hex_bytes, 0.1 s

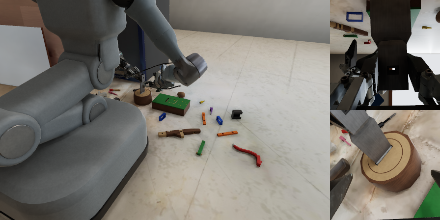R -108 632 1196, -47 64 61, 88 41 25, 101. L -158 581 1254, 76 45 -47, 50 5 86, 33. Camera 755, 0 56 83, 100 0 0

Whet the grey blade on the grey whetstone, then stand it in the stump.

80080080080080080000081C7FB8097F27F7808FFF
